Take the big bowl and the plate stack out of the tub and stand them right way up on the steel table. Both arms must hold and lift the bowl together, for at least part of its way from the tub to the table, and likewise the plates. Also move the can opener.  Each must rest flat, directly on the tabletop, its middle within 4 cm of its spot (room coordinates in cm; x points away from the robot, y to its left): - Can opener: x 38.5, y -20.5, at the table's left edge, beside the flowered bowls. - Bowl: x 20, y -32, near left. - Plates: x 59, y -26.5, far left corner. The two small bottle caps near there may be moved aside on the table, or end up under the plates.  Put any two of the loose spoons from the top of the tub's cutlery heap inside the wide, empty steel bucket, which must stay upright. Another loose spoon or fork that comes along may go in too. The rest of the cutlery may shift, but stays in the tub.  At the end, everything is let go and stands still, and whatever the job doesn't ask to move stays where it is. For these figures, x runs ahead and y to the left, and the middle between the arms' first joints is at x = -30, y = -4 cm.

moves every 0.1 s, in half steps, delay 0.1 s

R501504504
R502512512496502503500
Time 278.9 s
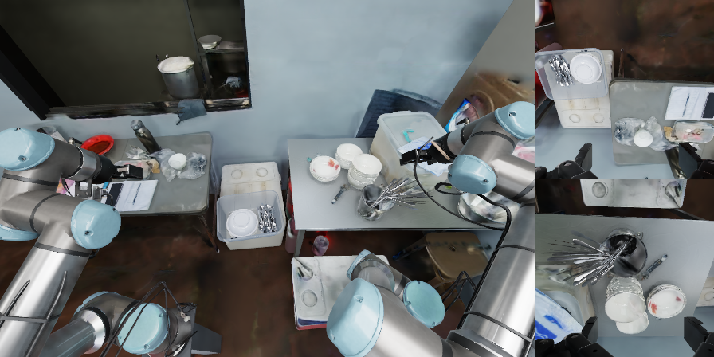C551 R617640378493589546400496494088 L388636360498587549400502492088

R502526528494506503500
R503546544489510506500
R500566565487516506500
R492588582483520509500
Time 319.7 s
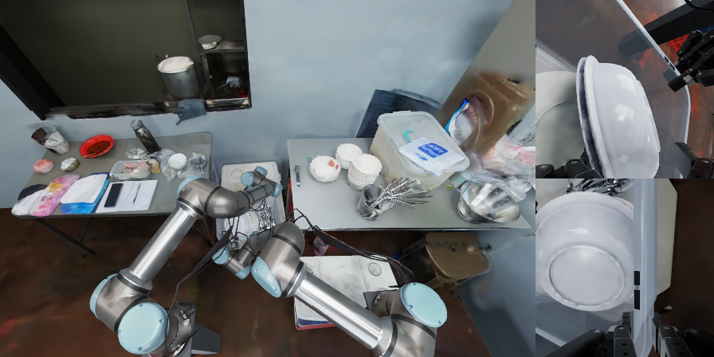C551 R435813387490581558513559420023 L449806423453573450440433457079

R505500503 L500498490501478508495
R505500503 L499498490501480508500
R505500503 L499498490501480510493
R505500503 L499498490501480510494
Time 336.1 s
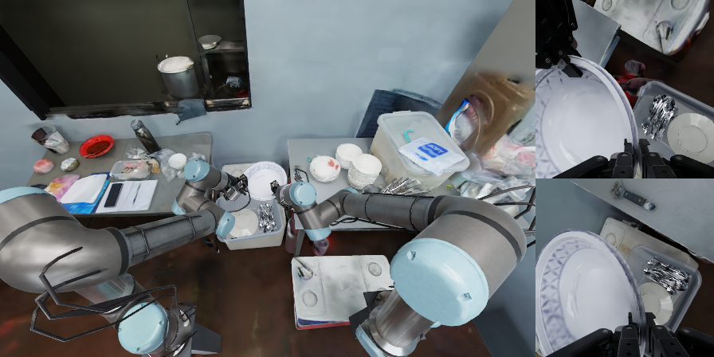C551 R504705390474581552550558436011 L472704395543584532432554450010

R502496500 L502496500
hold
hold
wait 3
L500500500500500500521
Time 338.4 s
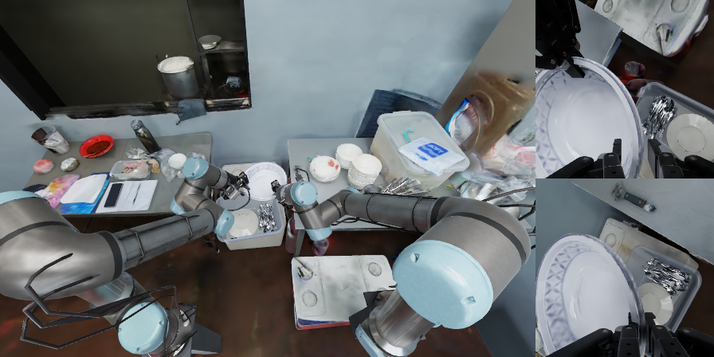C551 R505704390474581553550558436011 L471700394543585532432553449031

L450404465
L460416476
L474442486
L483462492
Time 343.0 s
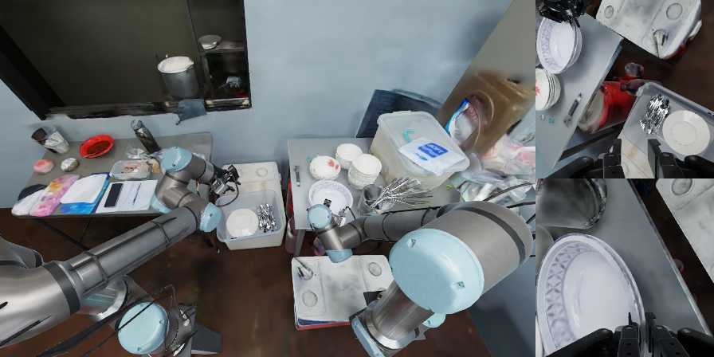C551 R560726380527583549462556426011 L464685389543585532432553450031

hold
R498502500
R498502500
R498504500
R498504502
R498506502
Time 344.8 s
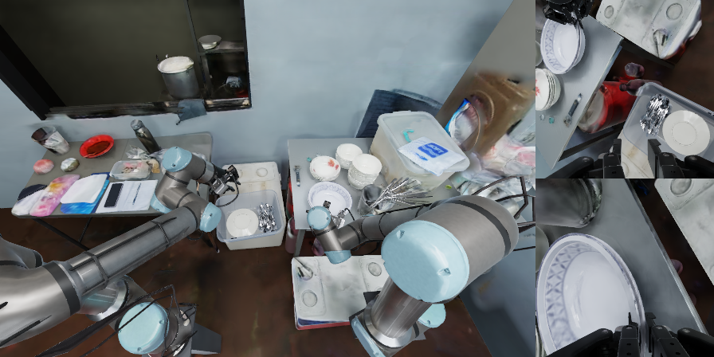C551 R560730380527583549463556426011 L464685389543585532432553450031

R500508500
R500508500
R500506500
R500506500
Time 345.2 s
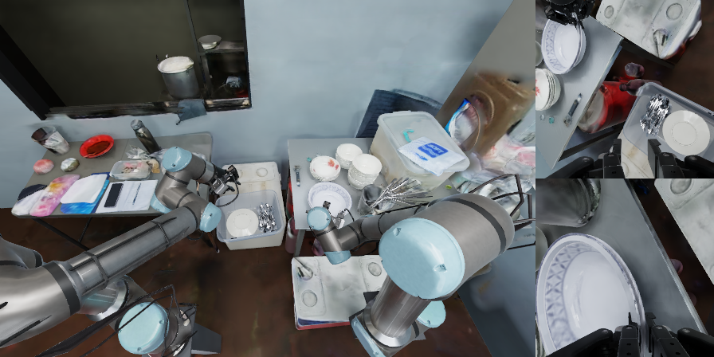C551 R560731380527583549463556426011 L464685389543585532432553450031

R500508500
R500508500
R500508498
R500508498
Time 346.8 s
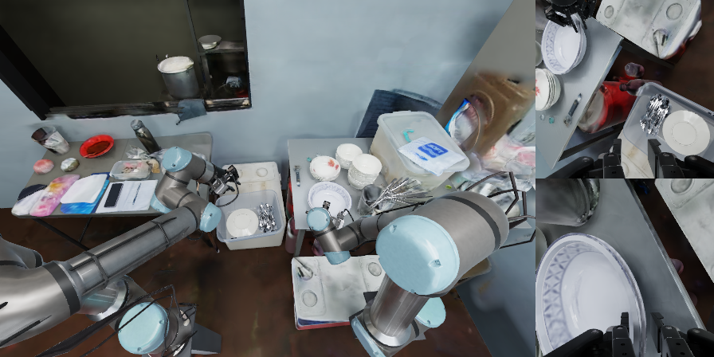C551 R560731381527582550463557427026 L464685389543585532432553450031

R500504498
R499504496
R499502496
hold
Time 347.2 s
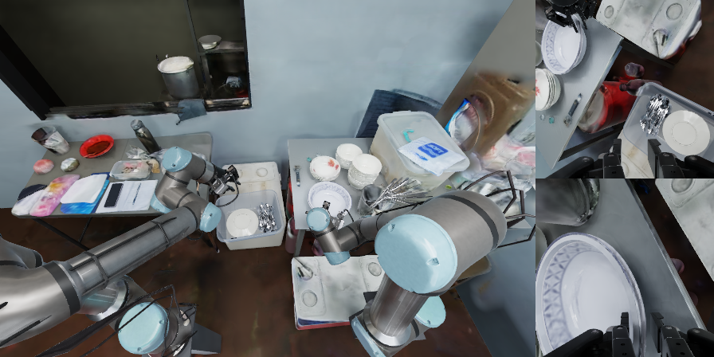C551 R560732381527582550463557427026 L464685389543585532432553450031

hold
R491466479498500500509
R480434461498500500509
R461406445500500500525
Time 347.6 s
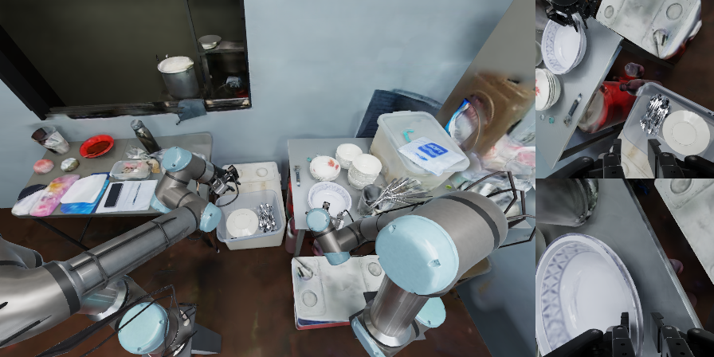C551 R560731379527582549463557426026 L464685389543585532432553450031

R444388436500500502525
R452410449502500502519
R464436465502500502516
R479462481500500500506
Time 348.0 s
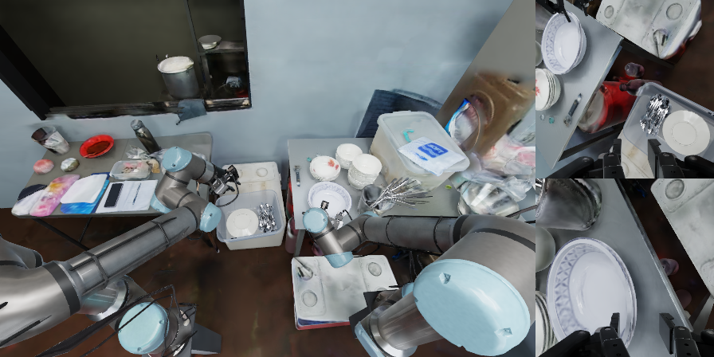C551 R554720373527583549463556426048 L464685389543585532432553450031

R489478492
R493488497
R498494500
hold
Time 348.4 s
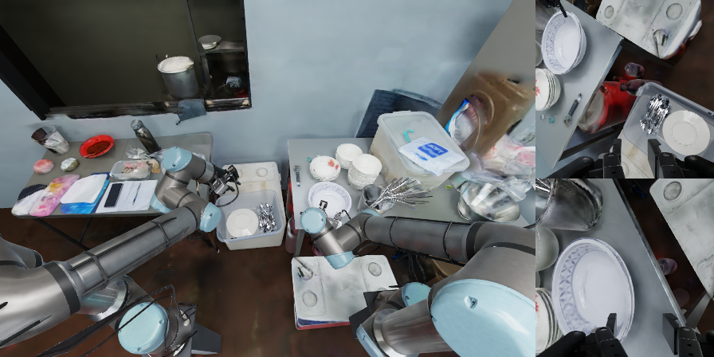C551 R552716371527583549463556426051 L464685389543585532432553450031

hold
hold
R502502502
hold
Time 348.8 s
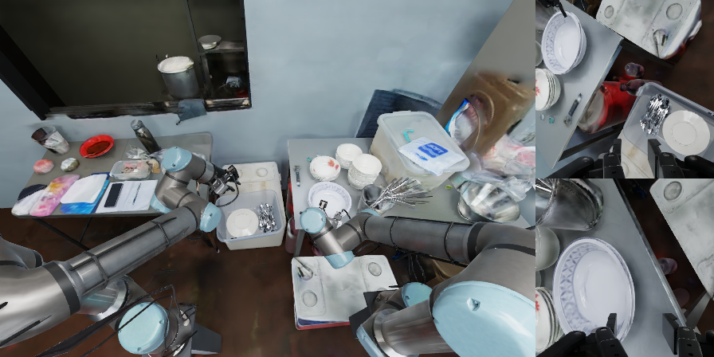C551 R552716371527583549463556426051 L464685389543585532432553450031

hold
hold
hold
hold
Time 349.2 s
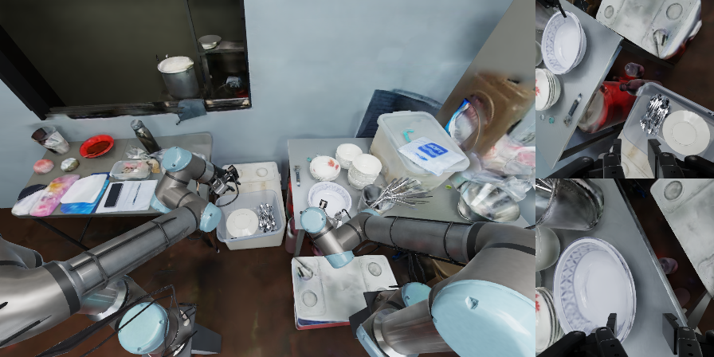C551 R552716371527583549463556426051 L464685389543585532432553450031

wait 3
R491500505
R470502519502496500500
R436508542502490500500
R393516567502484502500
R347530588502476502500
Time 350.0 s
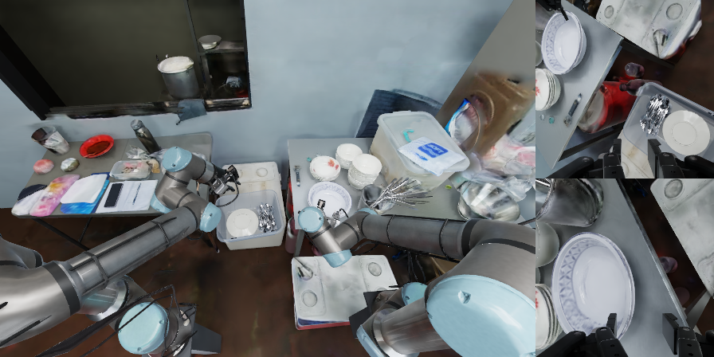C551 R549717373527583550464556426051 L464685389543585532432553450031

R301550603502470502500
R261576606502466502500
R304566582502472500500
R279592576502470500500
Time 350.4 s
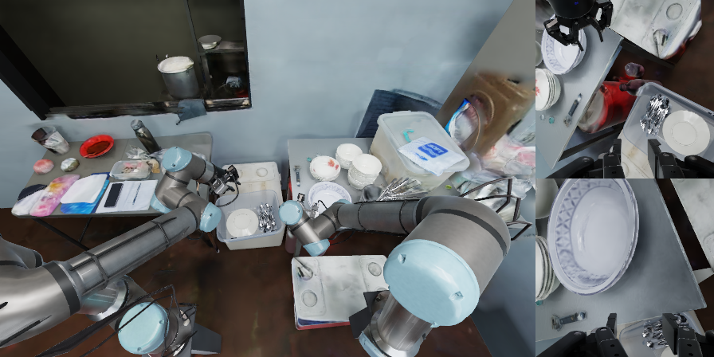C551 R528722384521582553472557422051 L464685389543585532432553450031

R257622565502466500500
R303604548502472502500
R275636538502468502500
R256666520502466502500
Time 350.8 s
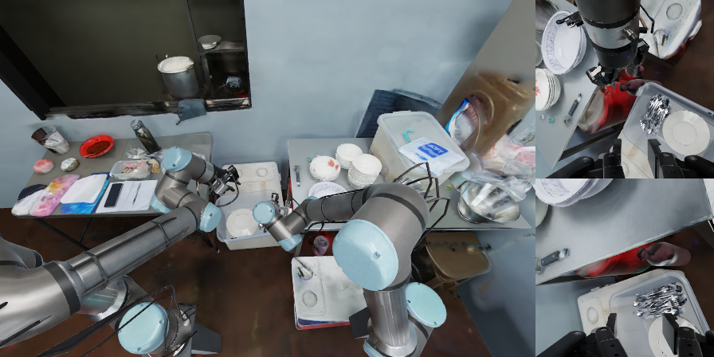C551 R502734392514582556482557420051 L464685389543585532432553450031

R303640509502472502500
R286670491502468500500
R283694472502466500500
R330660471500472500500
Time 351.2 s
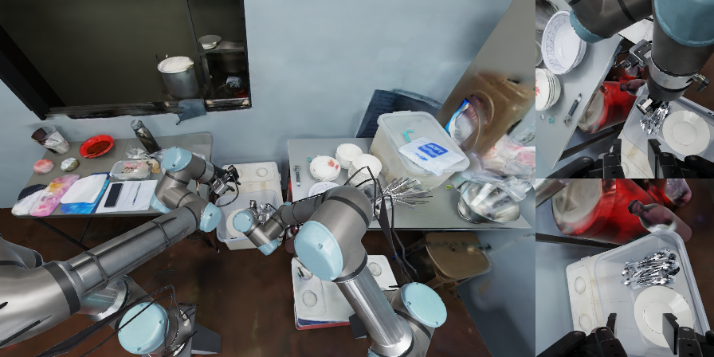C551 R476752394506582557492558419051 L464685389543585532432553450031

R327682453500472502500
R335692440502472502500
R373652448502478502500
R379660437502476502500
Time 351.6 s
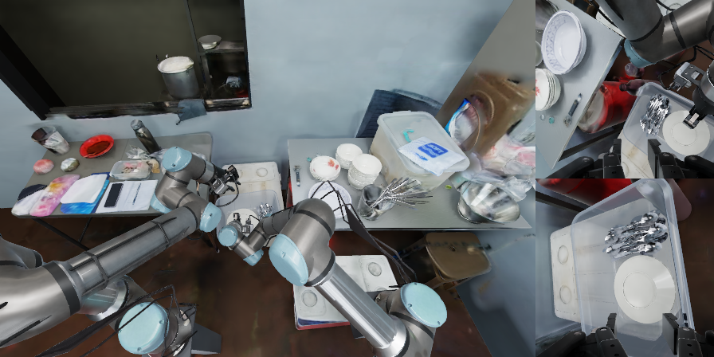C551 R455774389499582558502558418051 L464685389543585532432553450031

R395652435502478500500
R407642435500480500500
R429614446500484500500
R452578463500488500500
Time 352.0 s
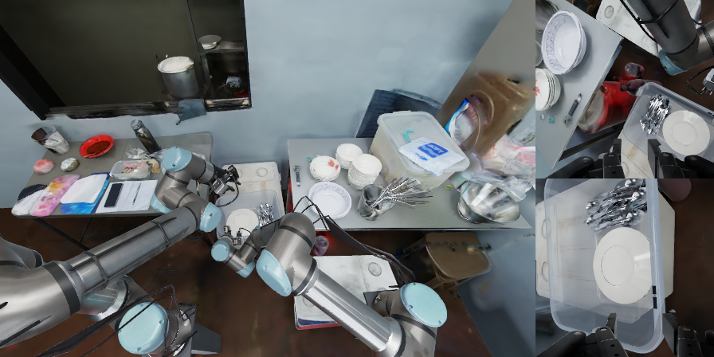C551 R442792382494581558509558419051 L464685389543585532432553450031

R472546478500494500500
R484524488
R491512493
R495506497
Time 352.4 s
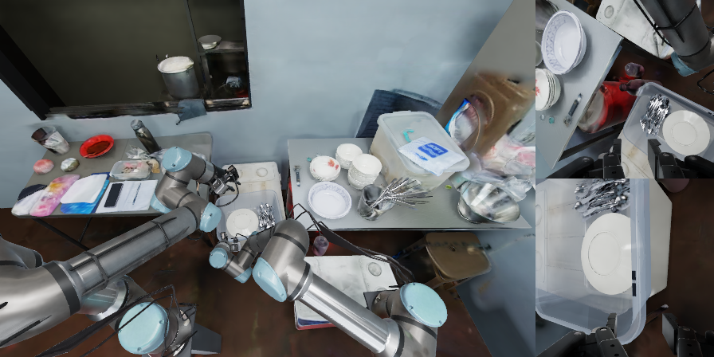C551 R437800379492581558512558420051 L464685389543585532432553450031

R498502498
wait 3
R495526521500498500500
R488576556500496500500
R487602573
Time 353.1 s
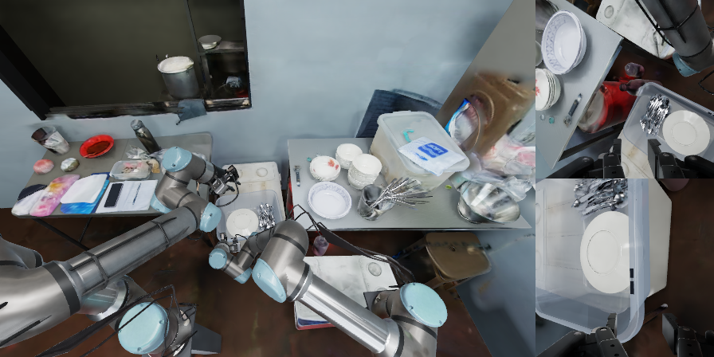C551 R437801379492581558513558420051 L464685389543585532432553450031

R490590566
R493566548
R498538529
R498518516
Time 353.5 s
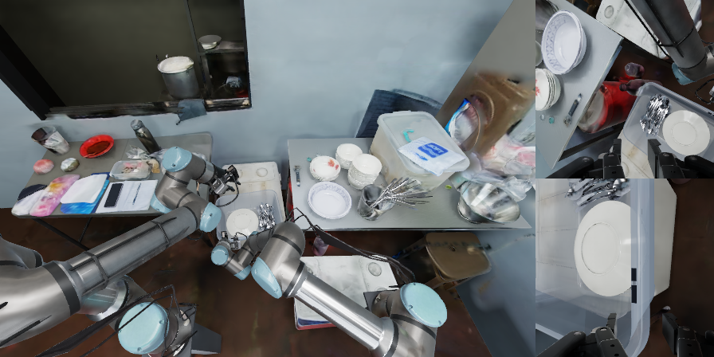C551 R435811386491581558514558420051 L464685389543585532432553450031

R499508508
R501504506
hold
hold
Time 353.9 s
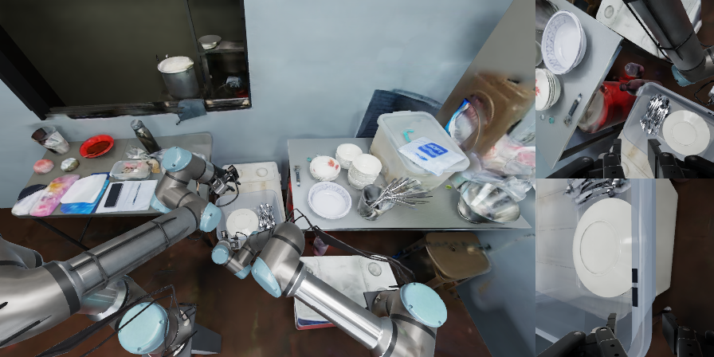C551 R435813387491581558514558420051 L464685389543585532432553450031

hold
hold
hold
R500498498500500500460 L500500500502500500470
R500498498500500500460 L500500500502500500470
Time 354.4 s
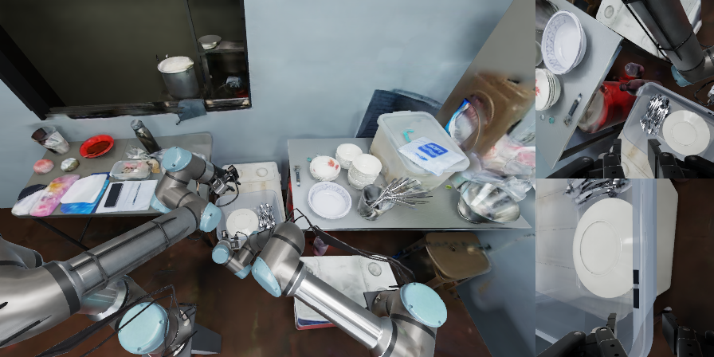C551 R435813388491581558514558420051 L464685389543585532432553450031

R500498498500500500460 L500500500502500500470
hold
R498496500500500502461 L500500500500500500478
R498498500500500502477 L500500500500500500494
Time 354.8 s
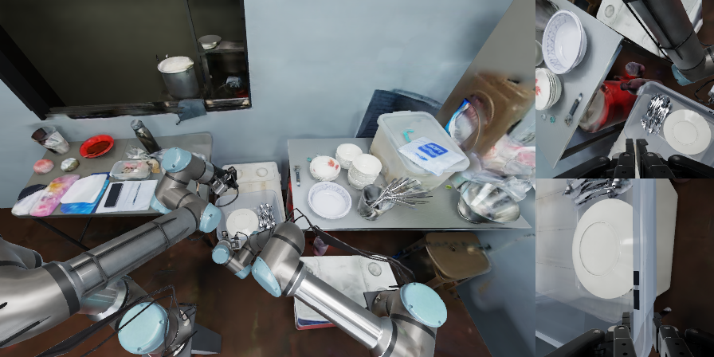C551 R436814388491581558514558420023 L464685389543584532432554450003

R498498500500498502478
R498498500500498500478
hold
hold
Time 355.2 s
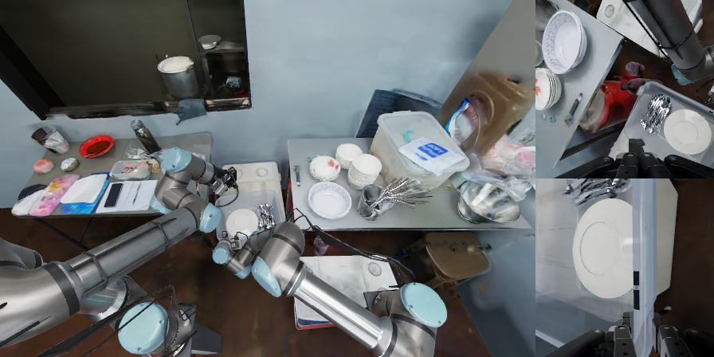C551 R435813387490581557514558420023 L464685389543584532432554450000

hold
hold
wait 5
L503504506500502502500
L507514521501506506500
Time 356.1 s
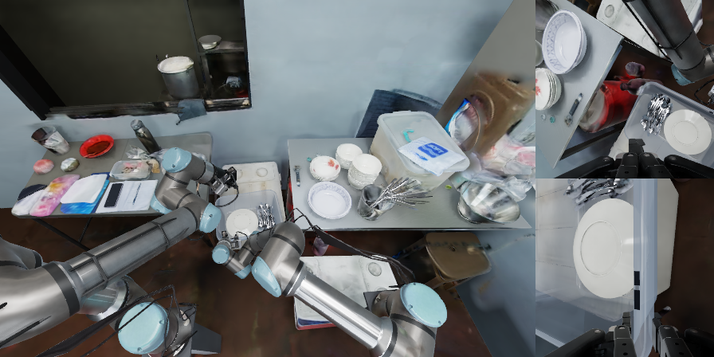C551 R435813387490581557515558420023 L464685389543584532432554450000

L513530547500510512500
L522554578501516518500
L526580609500524526500
L532612635501530532500
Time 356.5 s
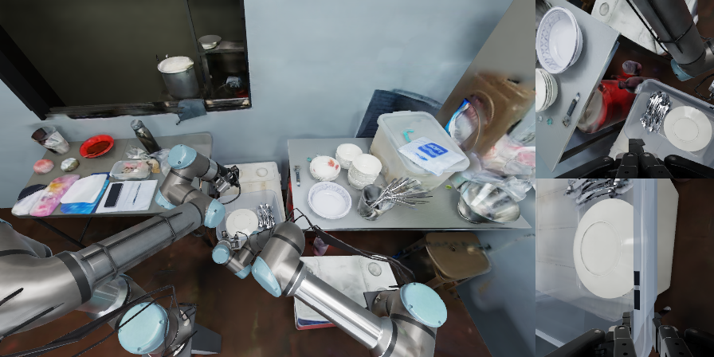C551 R435813388490581557514558420023 L466689395540586530427550454000

L534646657499538536500
L532682671498544541500
L522650634497534533500
L518678637495538535500
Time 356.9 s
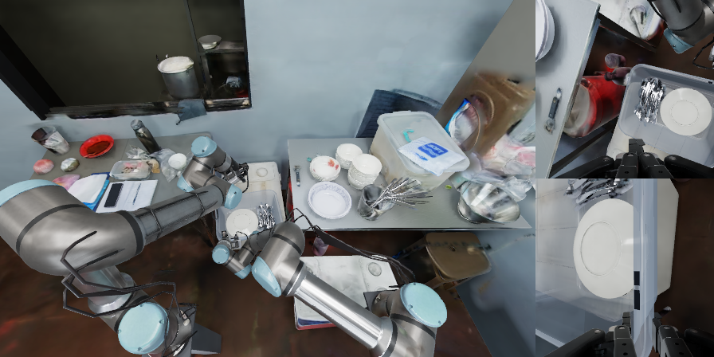C551 R435813388490581557514558420023 L470704411532591525415540464000

L512708638493542535500
L508672608494534527500
L500708611490540530500
L494736606489544532500
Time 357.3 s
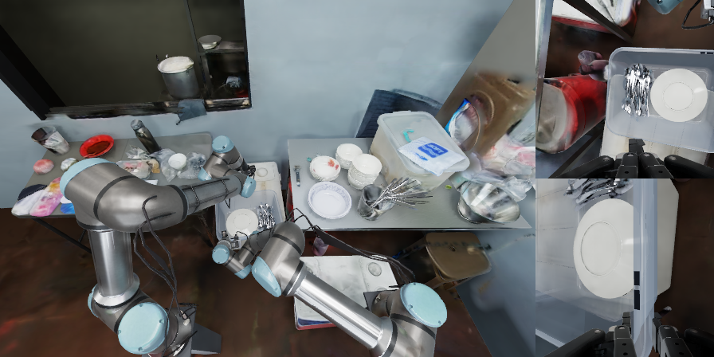C551 R435813388490581557514558420023 L472725427523596519406527478000

L492694582490536526500
L484724579488540528500
L476740570488542526500
L477694552489532520500
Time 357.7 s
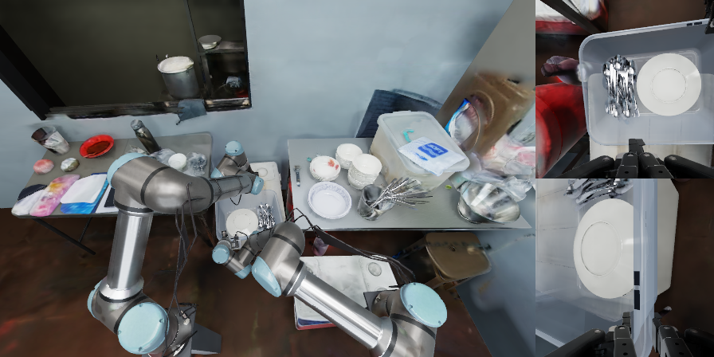C551 R435813388490581558514558420023 L471750438514598512401515493000

L470710545489534520500
L467710535487534520500
L464708528487534518500
L464690517488532516500
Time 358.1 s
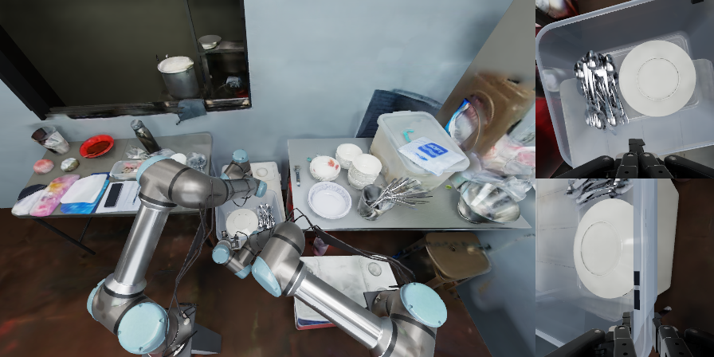C551 R435813388490581558514558420023 L468776445506600505400506507000

L469648511490524514500
L479600505493516509500
L486560502495510505500
L490532500498504502500
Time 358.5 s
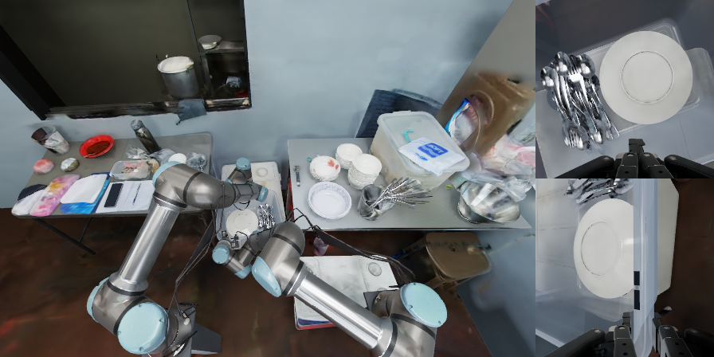C551 R435813388490581557514558420023 L465794446501600501402501518000

L494516499
L496508499
L496506501
L498504498
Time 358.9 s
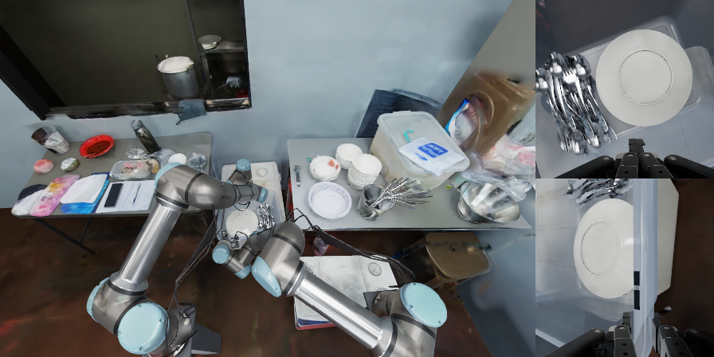C551 R435813388490581557514558420023 L464797447500600500402500519000

L498504498
hold
hold
hold
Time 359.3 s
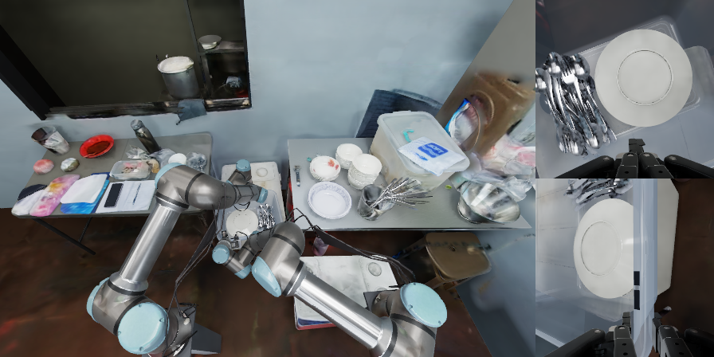C551 R435813388490581557514558420023 L464798446500600500402500519000

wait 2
L505522507502500500500
L518580526510500499500
L531656542520498497500
L540720549528498496500
L541748542531498493500
L530696528525498494500
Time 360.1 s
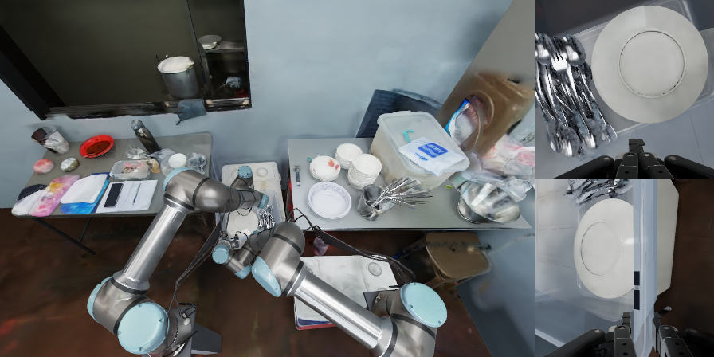C551 R435813388490581557514558420023 L466813451501600507402500519000

L520658515519498495500
L513598506512498498500
L509558503508500499500
L506530501
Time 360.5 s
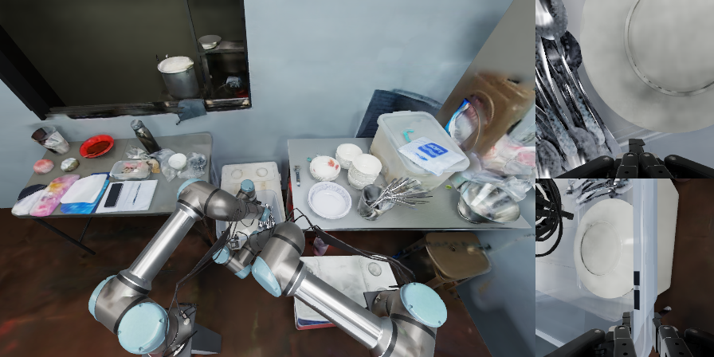C551 R435813388490581557514558420023 L469834453503599516402500518000

L504514501
L504506501
L504502501
hold
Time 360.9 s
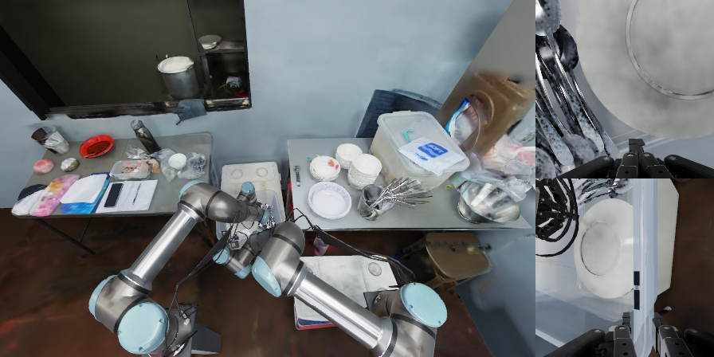C551 R435813388490581557514558420023 L469837453503599517402500518000

hold
hold
hold
hold
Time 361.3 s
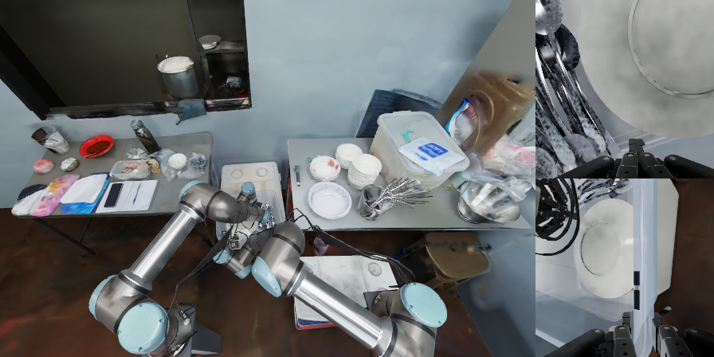C551 R435813388490581557514558420023 L470837453503598517402500518000

hold
L498502500
L498504500
L498506500
L498508498
L498510498
L498510498
L498510500
L498508500
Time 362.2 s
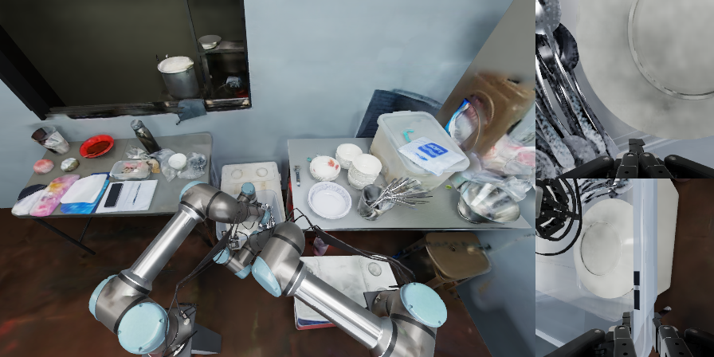C551 R435813388490581557514558420023 L470838453503598517402500518000

L498508500
L498508500
L500510500
L500510500
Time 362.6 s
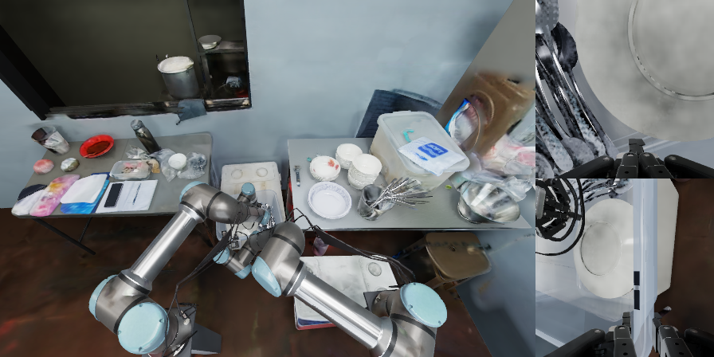C551 R435813388490581557514558420023 L470839453503598517402500518000

L500510500
L498510500
L498510500
L498510500
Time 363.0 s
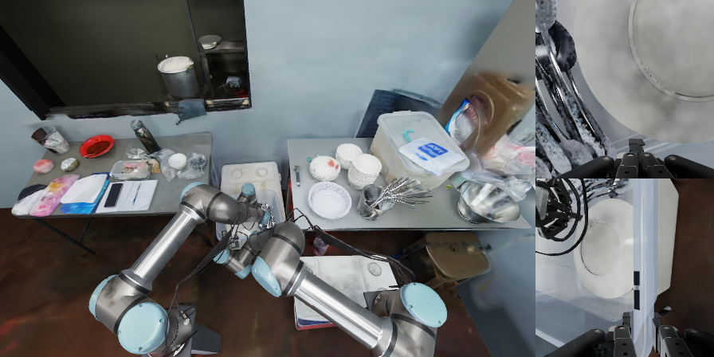C551 R435813388490581557514558420023 L470840453503598517402500518000

L498510500
L498510500
L500500500
L500500500
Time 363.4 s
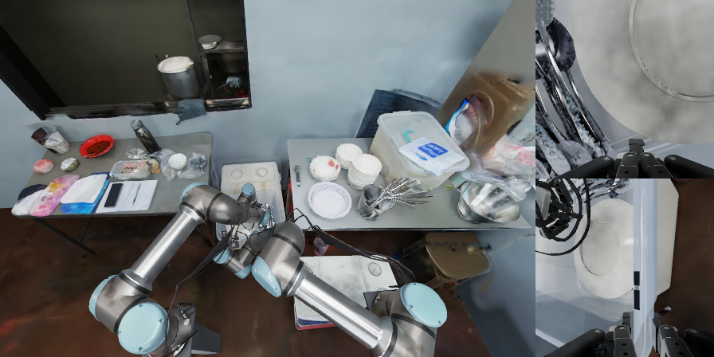C551 R435813388490581557514558420023 L470840454503598517402500518000

L500498498
hold
L491500495494504503500
L478500487481514505500
L463498479467522509500
L456496476463524508500
L463496481469520507500
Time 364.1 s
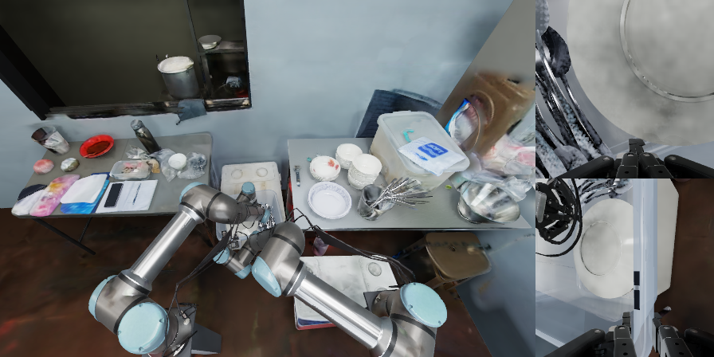C551 R435813388490581557514558420023 L468840452502599511403499523000

L474496488480512503500
L485494494488506502500
L492496499
L494496501
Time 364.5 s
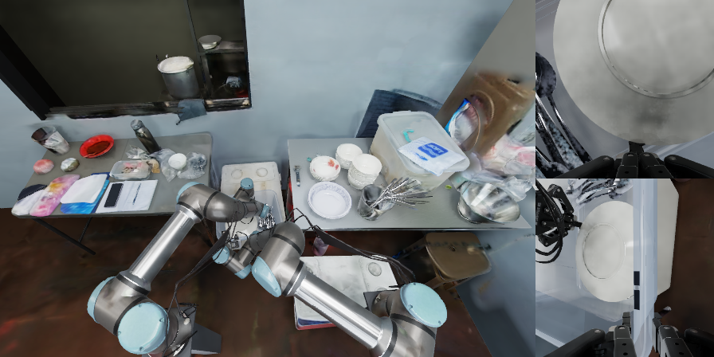C551 R435813388490581557514558420023 L465841450500600500404500529000

L496496503
L496496503
L498496502
L498496502
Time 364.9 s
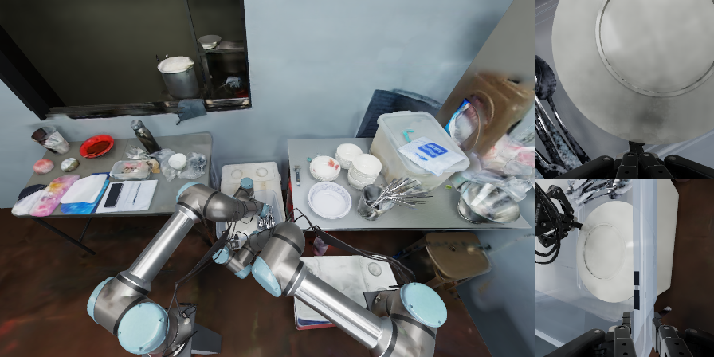C551 R435813388490581558514558420023 L465840450500600499404500530000

L498498502502500500534
L496498501502500500534
L496498499502500500534
L495500497502500500534
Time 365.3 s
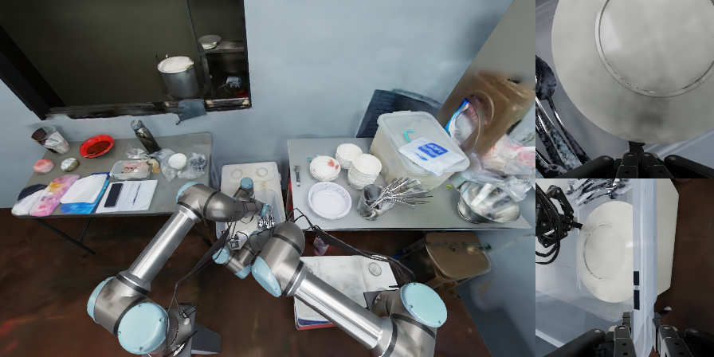C551 R435813388490581557514558420023 L465840450500600499405500530005

L495500495500500500525
L495500495500500500510
L495502493
L495502491
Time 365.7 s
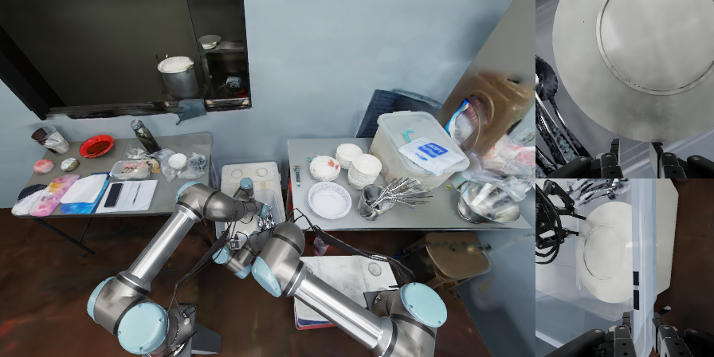C551 R435813387490581557514558420022 L464840450500600500405500530034

L494504489
L494504489
L494504487
L494506487
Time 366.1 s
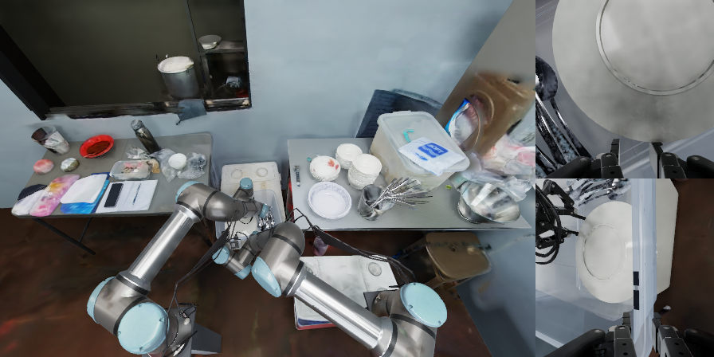C551 R435813387490581557514558420022 L464840450501600500405500530034

L494506489
R503500504 L496506488
R503500504 L496506488
R503500504 L497506490
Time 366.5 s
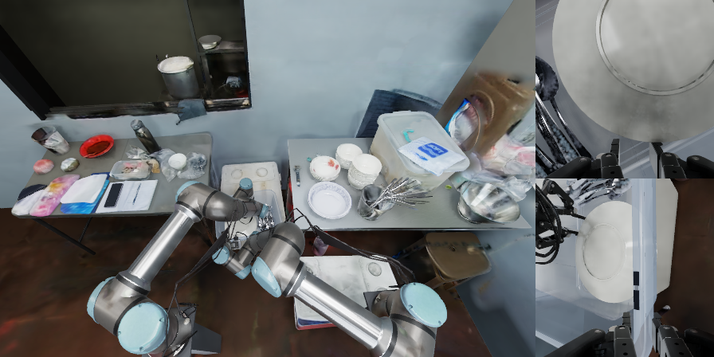C551 R435813387490581557515558420022 L464839449501600501405500530034

R503500504 L497506490
R503500506 L497506490
R503500506 L497506490
R503500506 L497506490
R503500506 L494506489
R503500506 L494506489
R503500506 L494500487500500516500
R503500506 L492492487504500530500
R505500505 L492488485506500542500
R505500505 L492484485507500549500
R505500505 L491486483506506552500
R505500505 L491488483506512554500
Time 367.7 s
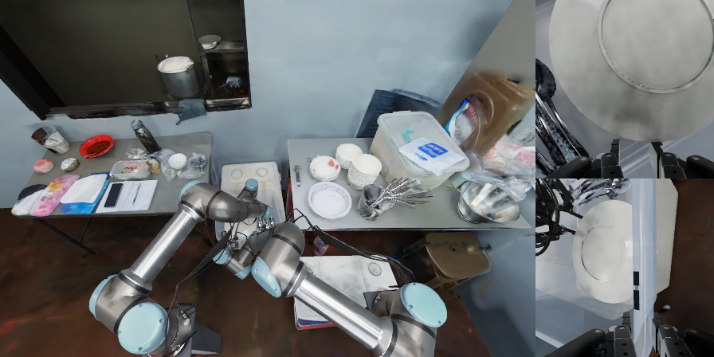C551 R435813387490581557515558420022 L463838449486599504406486530034

R505500505 L491490483503520550500
R505500505 L493492481503526546500
R505500505 L493490481496532539500
R505500505 L493490481491534532500
